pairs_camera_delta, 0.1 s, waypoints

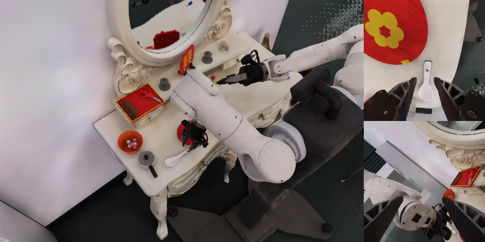R 167 -150 1203, -93 25 -26, -28 -3 96, 74. L 18 112 1311, -33 70 64, 64 66 -40, 33. Camera 1357, 0 -52 -85

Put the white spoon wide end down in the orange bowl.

R: position x=+0 y=+0 z=+0 rotation rx=-0.1 ry=-0.2 rz=+0.1 grip=+1 | L: position x=+0 y=+6 z=+4 rotation rx=-0.2 ry=+0.2 rz=+0.1 grip=+1
